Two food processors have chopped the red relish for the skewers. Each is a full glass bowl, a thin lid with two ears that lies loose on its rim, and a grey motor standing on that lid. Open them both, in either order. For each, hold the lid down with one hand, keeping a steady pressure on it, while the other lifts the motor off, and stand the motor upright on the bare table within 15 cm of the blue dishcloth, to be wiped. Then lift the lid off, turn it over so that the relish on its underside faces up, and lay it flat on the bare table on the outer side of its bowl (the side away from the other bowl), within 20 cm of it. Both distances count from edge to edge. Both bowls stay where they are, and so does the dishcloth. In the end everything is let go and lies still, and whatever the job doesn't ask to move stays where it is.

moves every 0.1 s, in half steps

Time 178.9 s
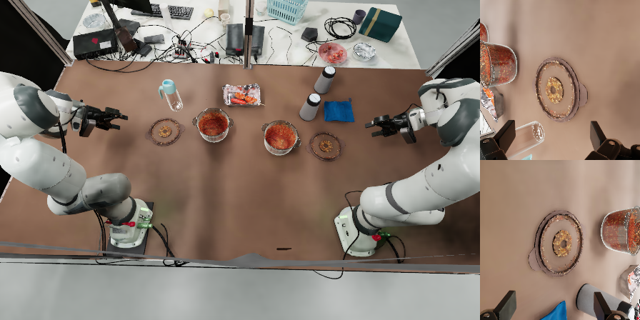C565 R661744402430571510430429510087e653617323 L362744410569571515431571485088e365614327

hold
hold
hold
hold
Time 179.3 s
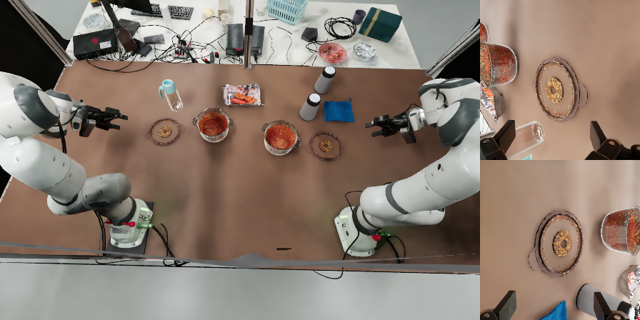C565 R661744402430571510430429510087e653617323 L362744410569571515431571485088e365614327

hold
hold
hold
hold
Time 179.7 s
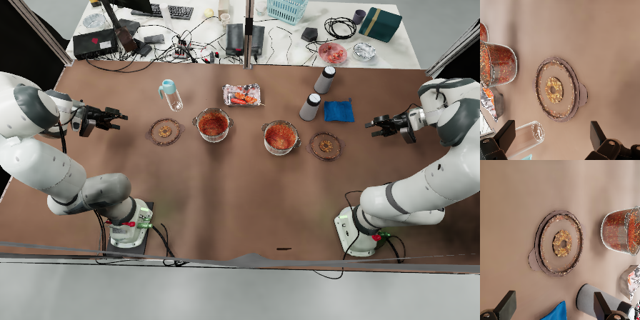C565 R660744402430571510430429510087e653617323 L362744410569571515431571485088e365614327

hold
hold
hold
hold
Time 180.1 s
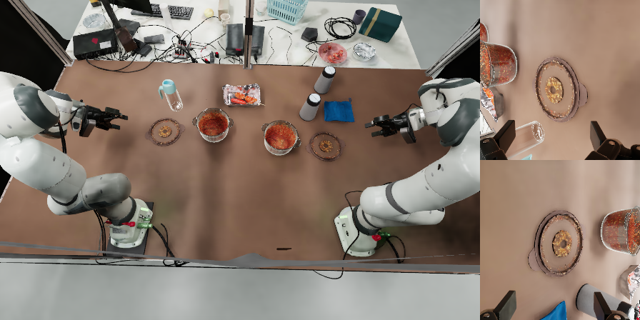C565 R660744402430571510430429510087e653617323 L362744410569571515431571485088e365614327

done
